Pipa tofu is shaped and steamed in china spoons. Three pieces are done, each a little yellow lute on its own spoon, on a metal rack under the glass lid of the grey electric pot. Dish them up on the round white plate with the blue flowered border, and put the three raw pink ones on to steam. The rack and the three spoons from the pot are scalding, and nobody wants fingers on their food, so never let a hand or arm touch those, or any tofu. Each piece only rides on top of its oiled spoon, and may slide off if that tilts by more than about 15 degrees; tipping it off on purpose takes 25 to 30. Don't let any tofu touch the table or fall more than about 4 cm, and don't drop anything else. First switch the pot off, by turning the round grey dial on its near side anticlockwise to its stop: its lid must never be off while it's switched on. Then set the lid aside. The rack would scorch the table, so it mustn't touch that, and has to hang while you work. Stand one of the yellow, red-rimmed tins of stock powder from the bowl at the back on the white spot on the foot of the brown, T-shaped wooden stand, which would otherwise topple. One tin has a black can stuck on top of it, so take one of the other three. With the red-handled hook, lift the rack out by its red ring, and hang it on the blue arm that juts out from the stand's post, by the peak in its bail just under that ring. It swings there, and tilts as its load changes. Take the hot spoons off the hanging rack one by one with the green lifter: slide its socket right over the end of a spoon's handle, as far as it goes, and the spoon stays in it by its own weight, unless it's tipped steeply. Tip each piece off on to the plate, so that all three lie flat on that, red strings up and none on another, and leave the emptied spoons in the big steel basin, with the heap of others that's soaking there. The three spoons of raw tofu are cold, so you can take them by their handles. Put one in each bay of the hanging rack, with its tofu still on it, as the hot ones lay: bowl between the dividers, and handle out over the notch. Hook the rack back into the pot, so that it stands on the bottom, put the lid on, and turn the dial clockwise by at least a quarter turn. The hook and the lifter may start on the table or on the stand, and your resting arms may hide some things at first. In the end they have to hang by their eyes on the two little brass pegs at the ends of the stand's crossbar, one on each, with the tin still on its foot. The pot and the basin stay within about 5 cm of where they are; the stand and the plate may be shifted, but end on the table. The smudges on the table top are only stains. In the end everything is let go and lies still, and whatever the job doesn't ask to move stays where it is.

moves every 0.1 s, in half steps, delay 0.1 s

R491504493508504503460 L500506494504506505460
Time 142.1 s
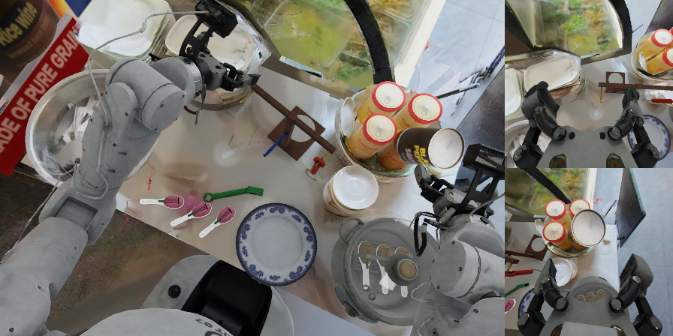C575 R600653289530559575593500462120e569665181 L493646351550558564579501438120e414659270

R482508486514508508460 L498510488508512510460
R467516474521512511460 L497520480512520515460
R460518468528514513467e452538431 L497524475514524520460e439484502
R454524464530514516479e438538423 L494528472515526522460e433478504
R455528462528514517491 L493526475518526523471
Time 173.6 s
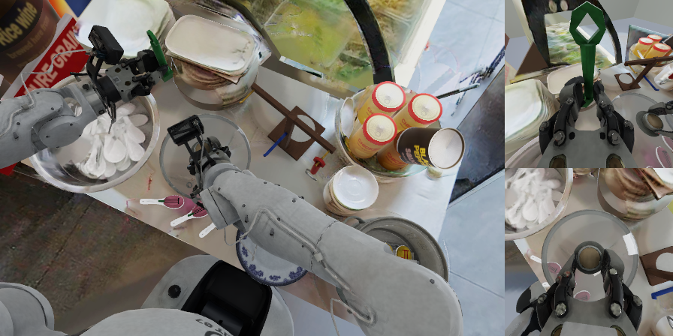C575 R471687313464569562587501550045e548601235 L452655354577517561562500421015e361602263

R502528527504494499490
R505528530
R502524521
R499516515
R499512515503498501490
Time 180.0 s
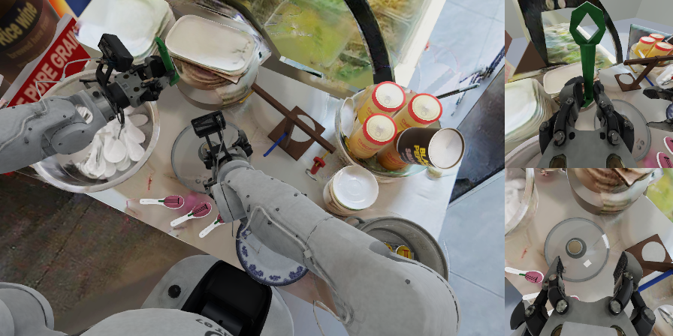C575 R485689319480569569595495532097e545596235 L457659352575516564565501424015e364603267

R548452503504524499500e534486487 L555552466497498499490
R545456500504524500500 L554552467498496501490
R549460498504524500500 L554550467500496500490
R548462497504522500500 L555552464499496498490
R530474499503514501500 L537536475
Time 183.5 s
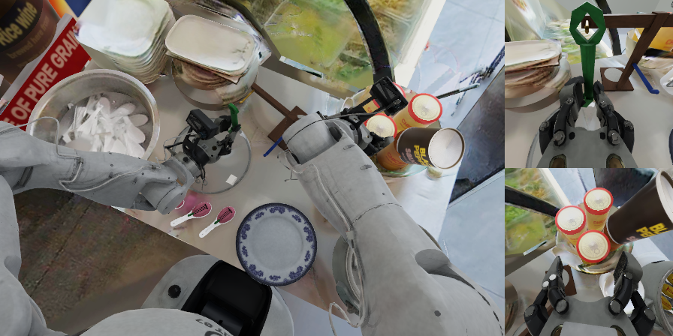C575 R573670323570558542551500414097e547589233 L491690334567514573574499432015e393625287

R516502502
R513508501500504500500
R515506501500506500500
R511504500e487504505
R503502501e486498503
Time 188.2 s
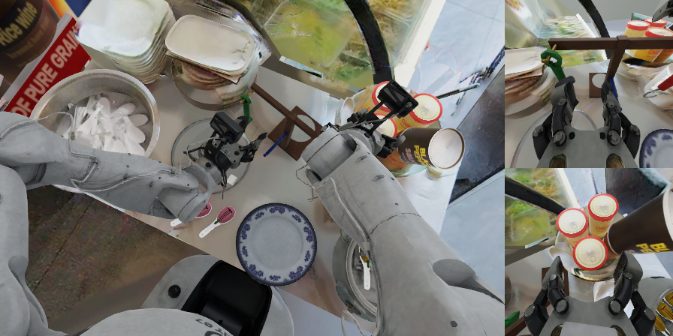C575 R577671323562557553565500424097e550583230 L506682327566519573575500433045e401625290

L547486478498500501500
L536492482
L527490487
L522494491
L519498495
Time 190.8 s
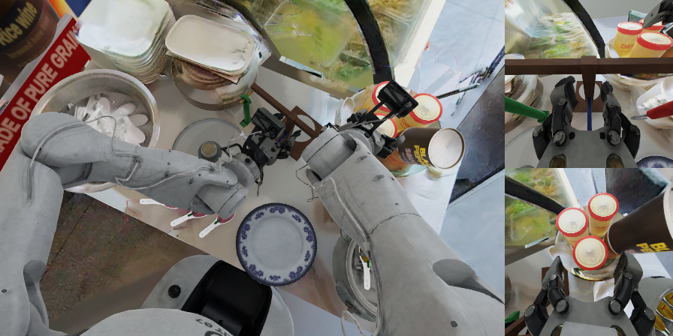C575 R577671323562558553565500424097e550583230 L526683330565521573574500433045e418629292

L504496505e508490505
L503496501e506490504
L504496499
hold
hold
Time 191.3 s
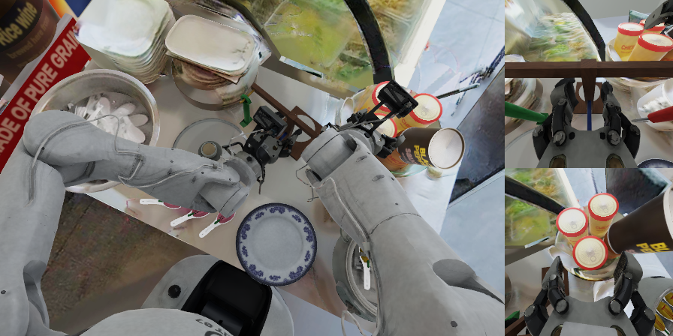C575 R577671323562558553565500424097e550583230 L527683331565521573575500433045e419628293

L500498500500502500460
L500498500500500500460
L499500503500500500469
L501500502500500500481
L500500500500500500481
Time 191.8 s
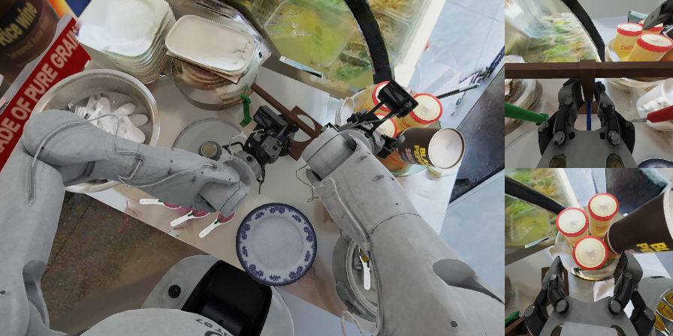C575 R577671323562558553565500424097e550583230 L527683331566521572574500433019e418627293

L500500500500500500481
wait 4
L496494500500504500490
L493488498500506500490
L487488499500512500490
L485490499500518500490
L479494502502518499490
L478492500502518499490
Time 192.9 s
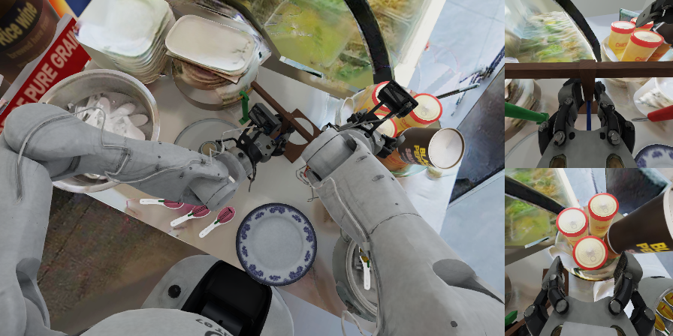C575 R577671323562558553565500424097e550583230 L524682330573522565566499425020e414623294

L480494499502518499490
L482492503502516499490
L486494503500510500490
L486494503502510499490
L489494498502512499490
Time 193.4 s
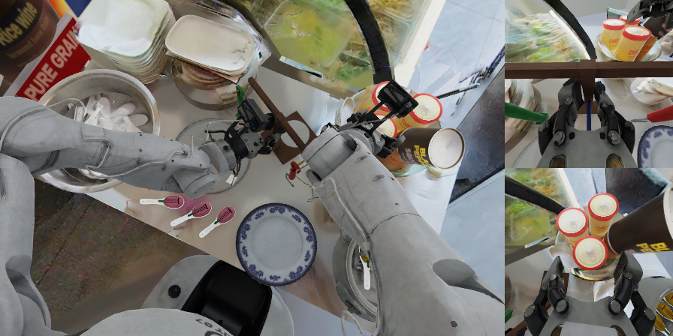C575 R577671323562558553565500424097e550583230 L520682328582522552554499416020e407618294

L489502504502508499490
L494506507
L497504503
hold
hold
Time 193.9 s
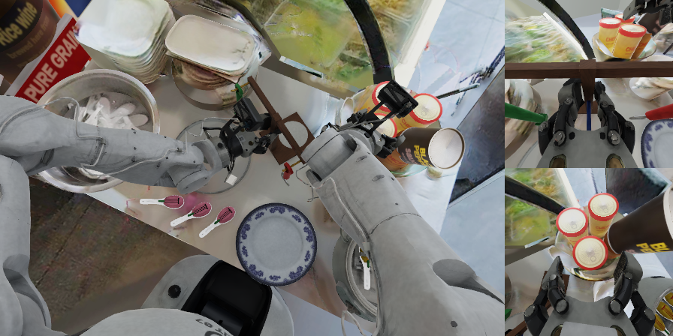C575 R577671323562558553565500424097e550583230 L518683329584521550551499414020e405617294

hold
L502498499500502500523
L502498499500502500523
L500500500500500500519
hold
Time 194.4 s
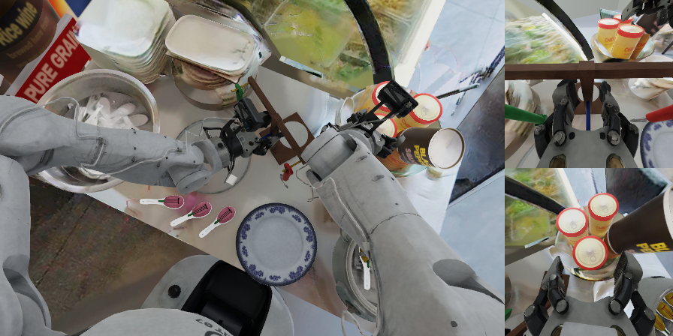C575 R577671323562558553565500424097e550583230 L519683329585521549550499414039e405617294

hold
hold
hold
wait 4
R500502500500508500500
R501504502500514500500
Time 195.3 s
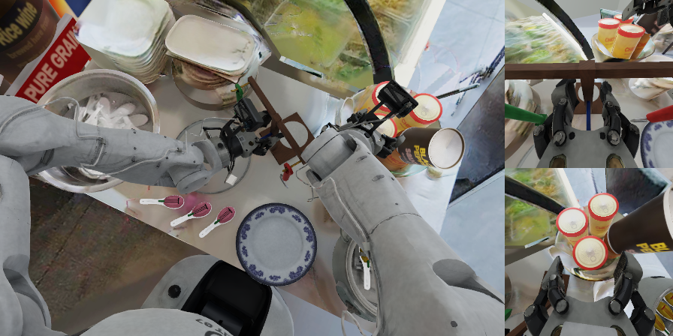C575 R578671323563558552564500423097e549584231 L519683329584521549551499414041e405617294

R498508505500520500500
R500510504500526500500
R501518508500524500500
R504526509500520500500
R507532508500512500500
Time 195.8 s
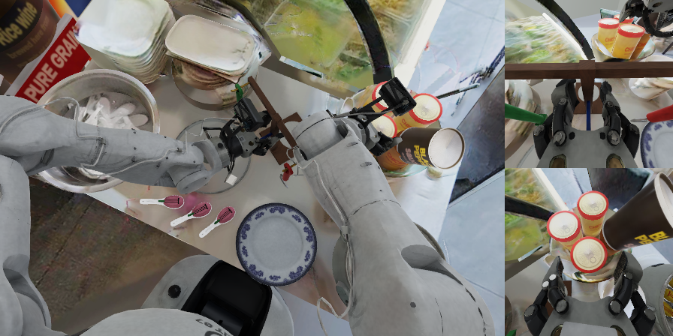C575 R579674324573558537546499411097e545593234 L519683329584521549551499414041e405617294

R509532507
R510528505
R506518504
R503514503e488508502
R503514503e486508503
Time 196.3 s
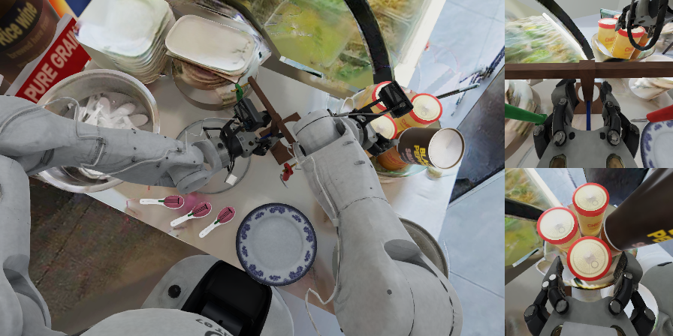C575 R581680325573558536544500410097e543600236 L519683329584521549551499414041e405617294

R506512504
R505514502
R505514502
R503512503
R503506501
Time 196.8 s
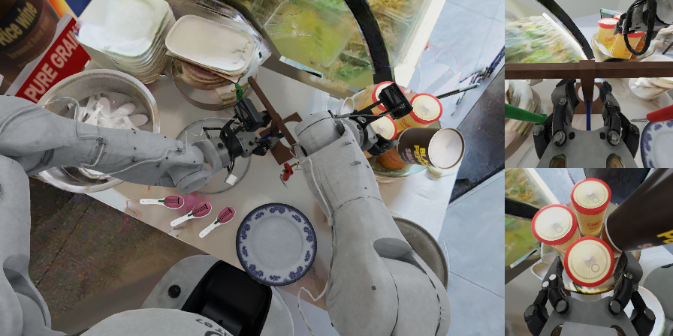C575 R582682326573558536544499410097e542602237 L518683329584521549551499414041e405617294

hold
hold
hold
R500502500500500500460
R500502500500500500460
R500502500500500500460
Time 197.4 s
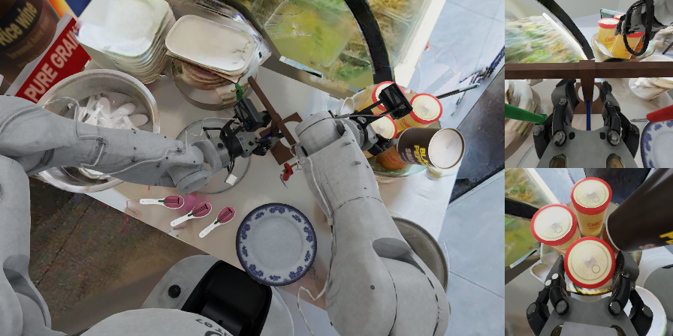C575 R582683326573558536544500410088e542603237 L518683329584521549551499414041e405617294

R500502500500500500460
R500502500500500500460
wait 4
R497480499 L479494489
R497460499 L458488475
R501432504 L442486482499508503500
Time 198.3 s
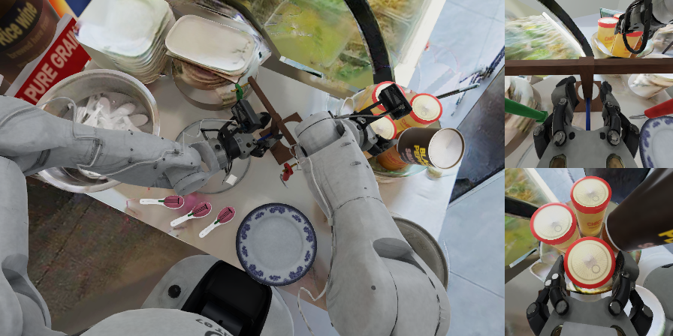C575 R582682325573559536545499410088e542601236 L516683327584521549551499414041e403616293

R509410507 L437484492500514504500
R509428507 L453486505501510504500
R503430507503498497490 L459494516500518506500
R497424503501496497490 L452498527499528509500
R501430508503496497490 L453498540501518508500e468486484
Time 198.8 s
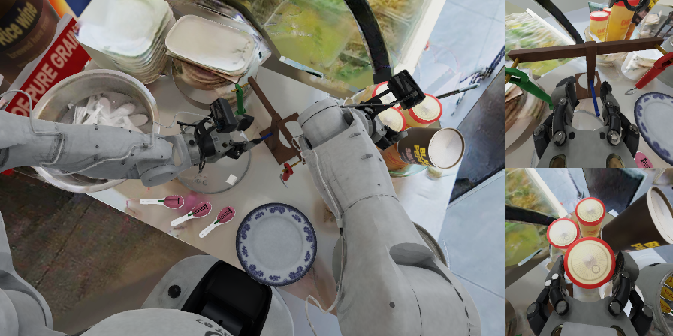C575 R581668325572559536545499411088e543590235 L503681325590526535536500407041e392610290

R486454508506484498490 L455500539501520508500e476492488
R465478505502470499490 L450504536499530509500
R475480501501478497490 L458504540502516506500
R478476504503478497490 L462502540502518506500
R464478507503470497490 L456510536500532511500
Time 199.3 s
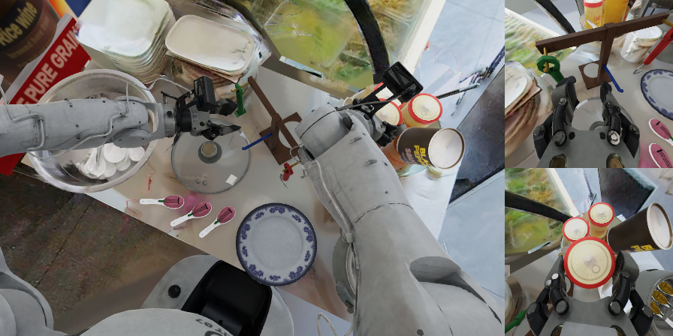C575 R575662326565559548560500420088e543580231 L492683333593533516516501401041e389608289

R453480505502464499490 L459510561501532513500
R453478505502464499490 L472510562501534513500
R457478506501466497490 L492512557501534513500
R456482508501464497490e526478479 L503514557501530513500
R457486510504464499490e533486481 L510512543502522510500
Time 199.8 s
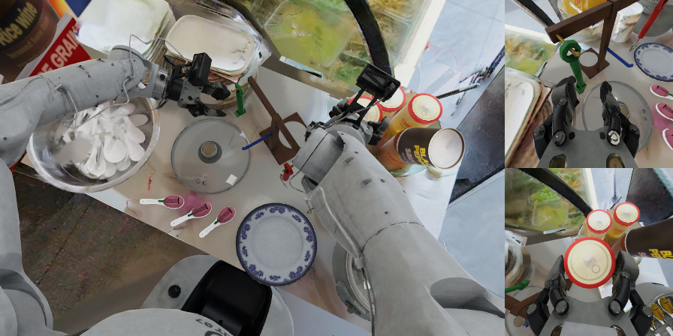C575 R562661327546559567582499443088e545572226 L486685344590542485483499401041e404611294

R455490511503466501490 L510512532502516510500
R454496514502464499490 L502510516500508506500
R459496516504464499490 L498510507503506507500e546514497
R465502516502466499490 L495506504
R466506517501466497490e522512500 L495508498
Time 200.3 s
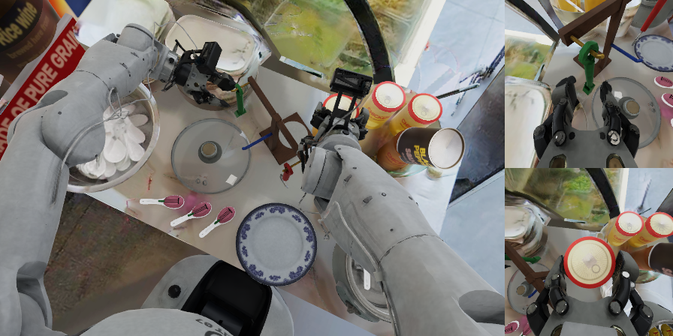C575 R549662329521558579597500474088e549571224 L488686349586545477474500403041e424620296

R472514522503466497490e526524505
R475518525503466501490
R482524526503466501490
R492526529504466499490
R498534529502466499490
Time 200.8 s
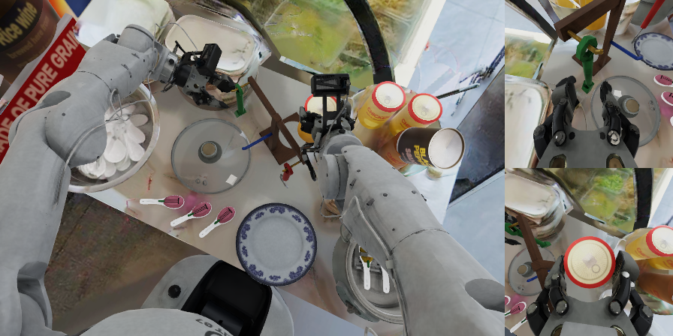C575 R540670334490558581599500512088e553579227 L488687349586546476474499403041e424620296

R501536530502466499490
R496538527504468499490
R492536523504474499490
R489526517502482499490e508548510
R489516515504486499490e507538506
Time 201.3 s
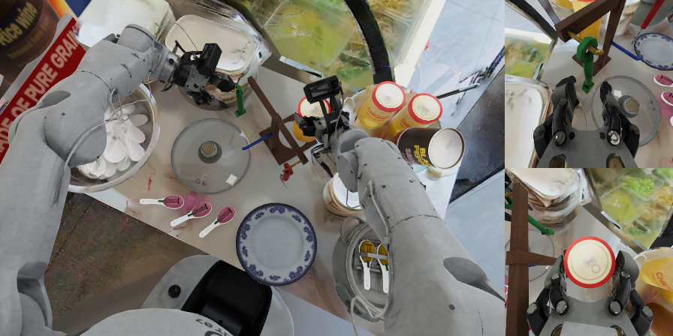C575 R538682338469559575592500538088e555592231 L488687349586546477474499403041e424620296

R488510513504488500490
R487508511503488501490
R490504512503490501490
R496500512504494500490
R495498510504496499490
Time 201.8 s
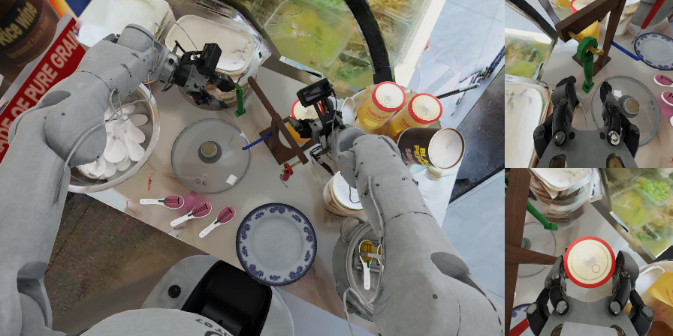C575 R535686339461558571588500547088e555600233 L487687349586546477474499403041e424620296

R493498509502496499490
R491498510503494501490
R493500509504494500490
R497496510
R499490509
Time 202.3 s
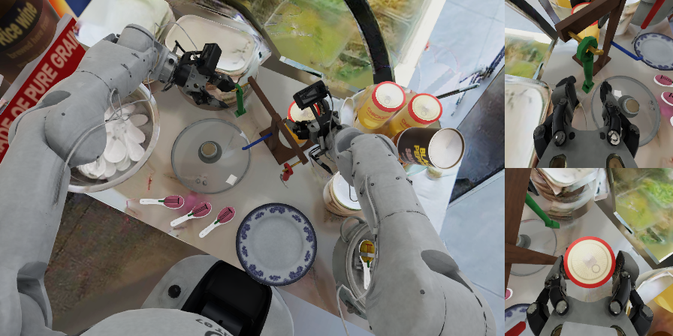C575 R533689339458558570586500551088e554603233 L487687349586546477474499403041e424620296

R501486508
R501486508
R501486508
R501486508
R501486508
R501486508
R500488506
R502492506
R501496502
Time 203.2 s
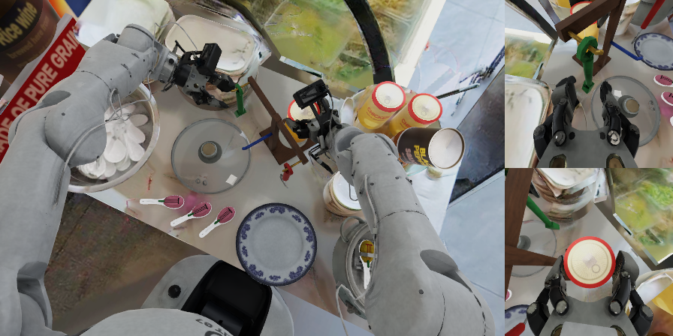C575 R533688340458557570586500551088e554603233 L487687349586546477474499403041e424620296

hold
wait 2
R496510500
R493518498
R492522497
R497518497
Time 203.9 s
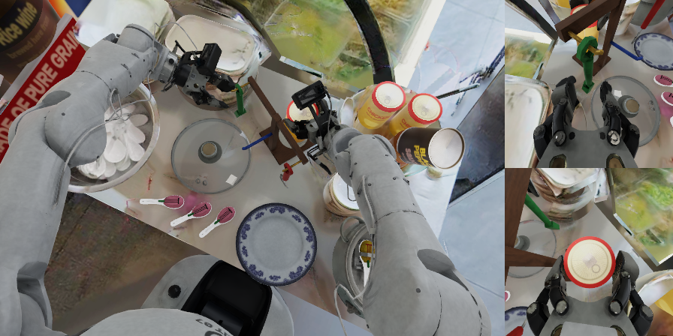C575 R532690340458557571586500551088e554605233 L487687349586546477474499403041e424620296

R499516498
R497516499
R497512499
R500512500
R500514500
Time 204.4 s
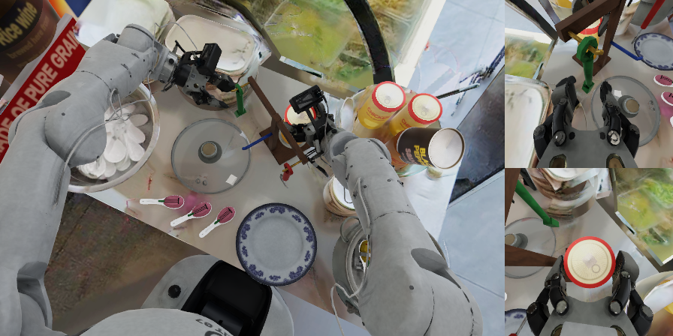C575 R531693340458557571586500551088e553607234 L487687349586546477474499403041e424620296

R500512500
R500506500
hold
hold
hold
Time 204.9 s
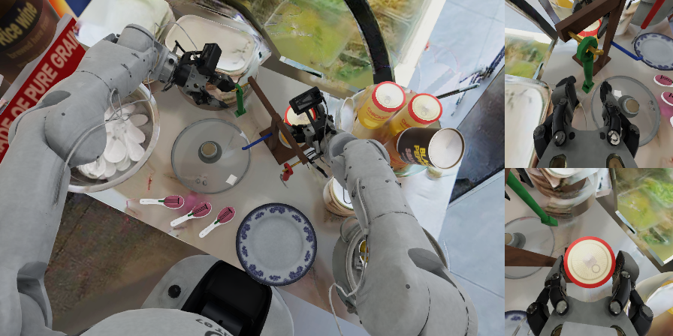C575 R531694340458557571586500551088e553609234 L487687349586546477474499403041e424620296

R500502500498498501514
R500502500498498501509
R500502500499500498507
R498508494
R497508493
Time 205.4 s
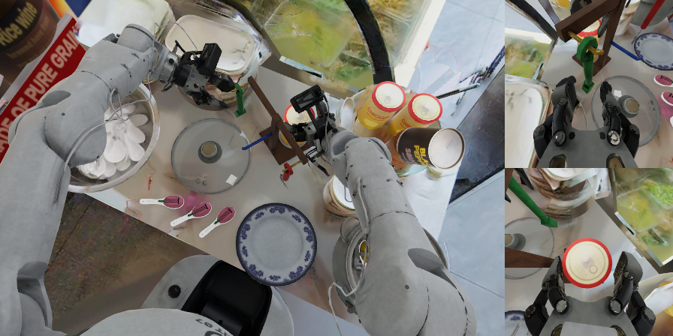C575 R532694340458557571586499552097e553609234 L487687349586546477474499403041e424620296

R500508494
R500508494
R500508496
R500508496
R500508496
R500508494
R500510494
R498508494
R499508496
R500508496
R499506496
R499506496
R500506496
R500506496
R499506496
R499506496
R500506496
R500506496
R499506496
R499506496
R500506496
R500506496
R499506496
R499506496
R500506496
R500506496
R511492483
R522478468
R538464460
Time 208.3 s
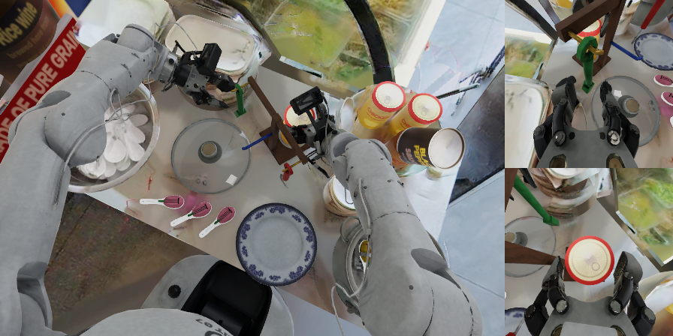C575 R533692337458557570586500552097e555605233 L487687349586546477474499403041e424620296

R544458453
R540470448502488506500
R535482446505474509500
R532498445505470509500
R527500447506470510500
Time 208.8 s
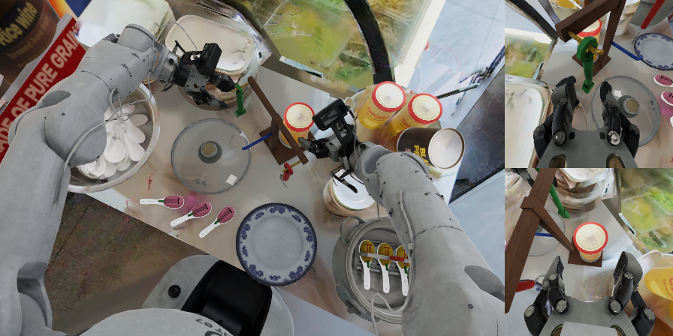C575 R541684325443552564576502565097e563597228 L487687349586546477474499403041e424620296

R510506443506468510500
R498512439508468510500
R478514438508468510500
R467514438505470509500
R477510462502482506500
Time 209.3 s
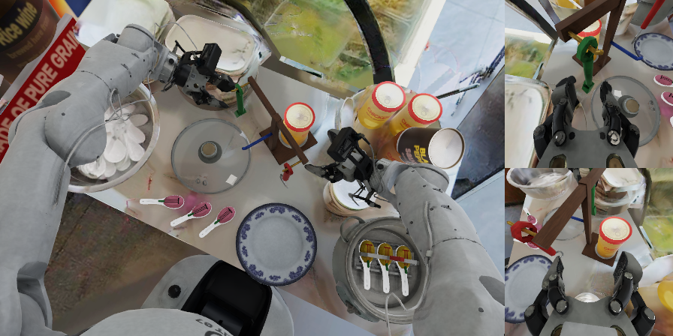C575 R538685310422541547552501585097e568603226 L487687349586546477474499403041e424620296

R479510467502484506500
R474510461504478505500
R475510463502480506500
R486506480501490504500
R487508483500490504500
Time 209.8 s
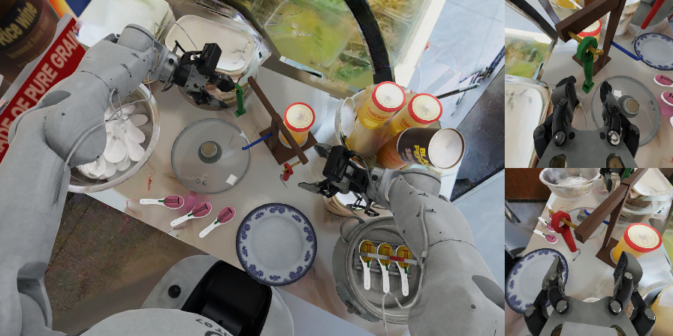C575 R533686302414537536539501592097e569607226 L487687349586546477474499403041e424620296

R486508480500486504500
R486510480500486504500
R487506483501488504500
R491506487501490502500
R491506487499490503500
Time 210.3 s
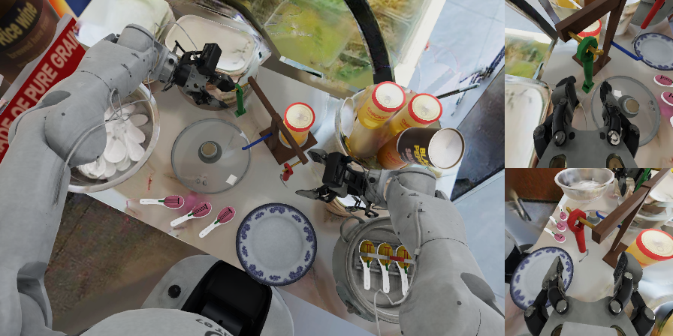C575 R530686298409533526528501596097e567612227 L487687349586546477474499403041e424620296

R491508487499490503500
R491510487499490503500
R495508491499494503500
R499508496
R499506496
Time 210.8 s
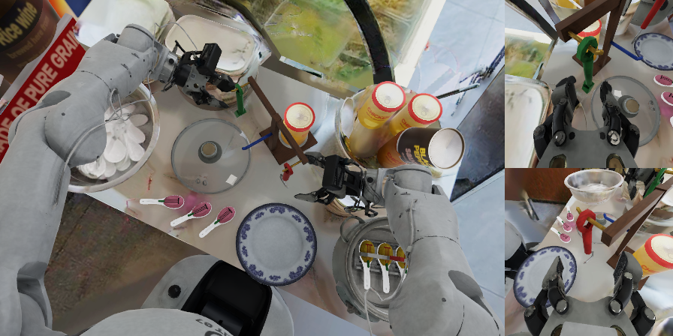C575 R528687296407531521522502597097e566615227 L487687349586546477474499403041e424620296

R499504496
R499504496
R499504496
R499504496
R499504498
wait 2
R499504498
R499504498
R499504498
R499504498
R501504497
R501502497
hold
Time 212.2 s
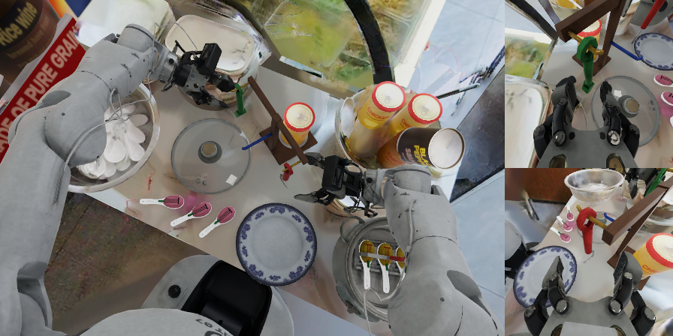C575 R528687296407531520522502597097e566615227 L487687349586546477474499403041e424620296

hold
R487504501502502499460
R477508502502502499460
R475504501503502501460
R479502502503502501470
R484502502501502502482
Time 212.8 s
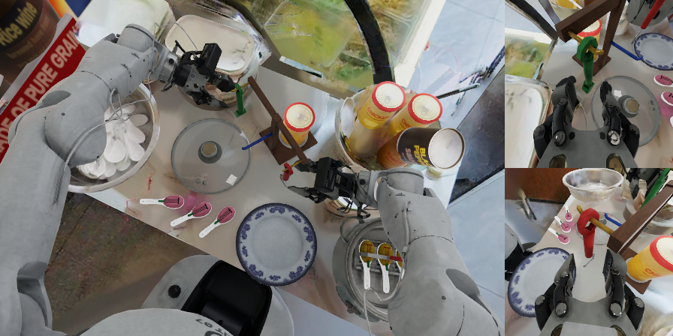C575 R524689296408531523524500597043e565614228 L487687349586546477474499403041e424620296

R484502504501500502493
R484504502
R484506502
R486504503
R490504502
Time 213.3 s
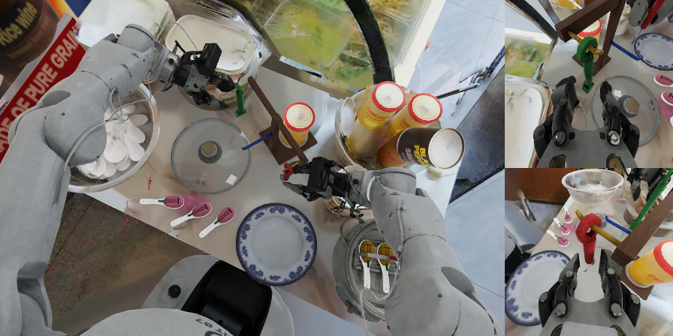C575 R521690297408530523524500597036e565615228 L487687349586546477474499403041e424620296

R494502500
hold
hold
hold
R498500501500502500463
R500500500500502500463
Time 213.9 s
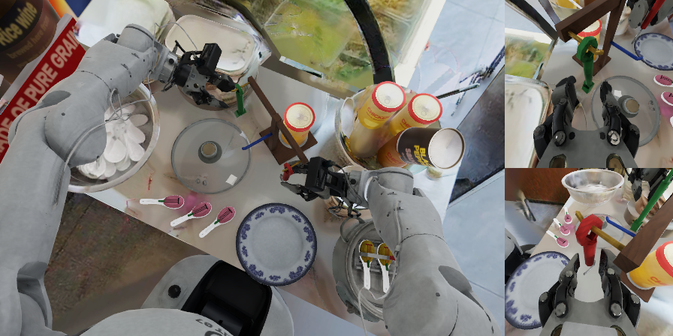C575 R520690297408530523524500597029e564615228 L487687349586546477474499403041e424620296

R502498499500500500477
R503500501500500500484
R503500501500500500484
R502500499500500500484
hold
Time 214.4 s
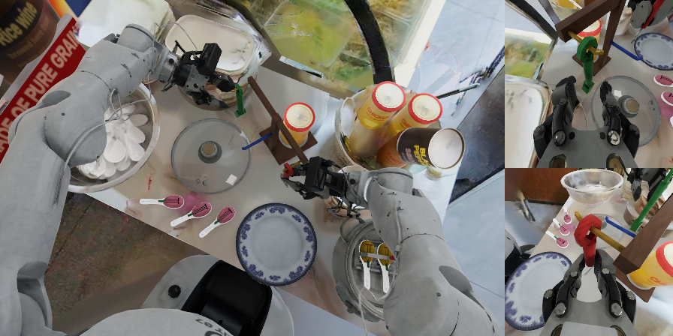C575 R520690297408530523525500597016e564614228 L487687349586546477474499403041e424620296

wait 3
R492492497
R484484493
R476484488
R471488486
R471496470
R475500456
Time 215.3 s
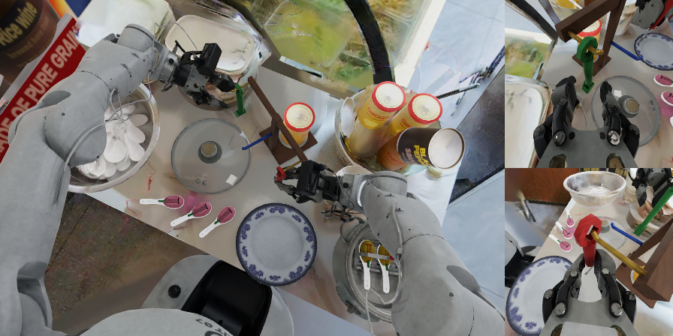C575 R514688293408530523524500597016e566607228 L487687349586546477474499403041e424620296

R488500442
R499496436
R531486452499510498490
R555476470500516500490
R562472483500516500490
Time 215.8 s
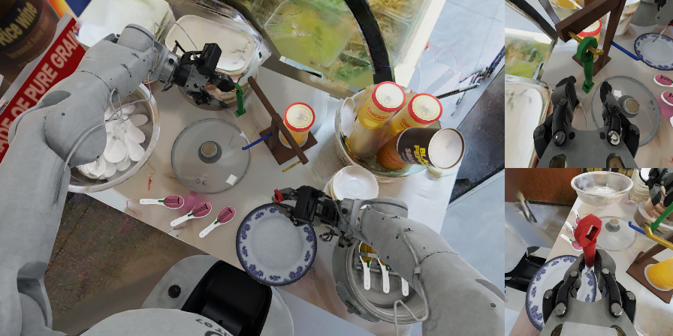C575 R516686281409530527528500596016e570599224 L487687349586546477474499403041e424620296

R562472483500516500490
R564470484500518500490
R569470484500518500490
R539480491500512500490
R539480491500512500490
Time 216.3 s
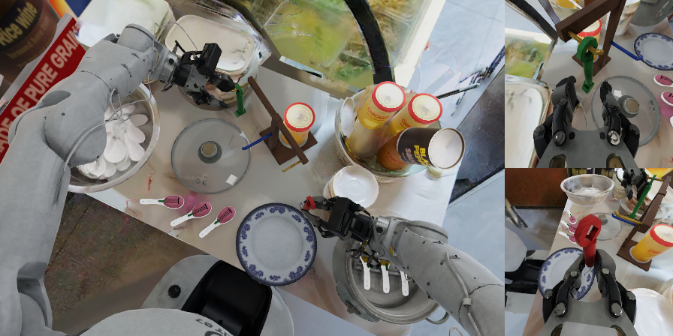C575 R532679276414530540542500591016e579590214 L487687349586546477474499403041e424620296

R554476485500514500490
R572472485500518500490
R541482491500510500490e523488465
R539482489501512502490e524488461
R553474486501516502490
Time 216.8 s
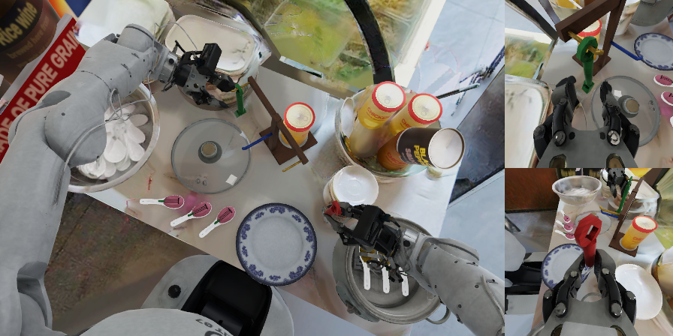C575 R543674273418530549552500586016e584585206 L487687349586546477474499403041e424620296

R569470484500518500490
R542482492500510500490
R541484491500512500490
R556480485500516500490
R572478481500518500490e525488441
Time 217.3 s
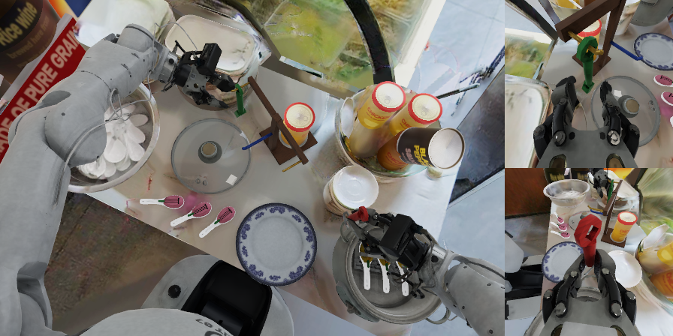C575 R557669269425530559562500578016e588581197 L487687349586546477474499403041e424620296

R543486490500510500490e518498459
R543488490502512499490
R559488486502516499490
R572488481501520502490
R545490489501512502490
